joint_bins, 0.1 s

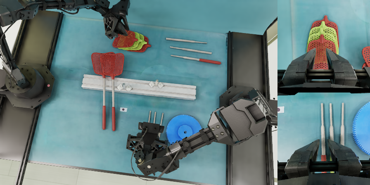R joints 35 37 -6 -27 82 136, -154 -67 27, 57 -3 -82, -5 -100 0, 19. L joints 49 20 16 -51 41 89, 290 75 72, -6 -62 -79, -100 7 2, 20. Camera -239 -27 897, 29 2 -96, 11 -99 1

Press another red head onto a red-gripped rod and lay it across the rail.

128 129 128 128 127 128 75 126 133 126 118 124 136 82
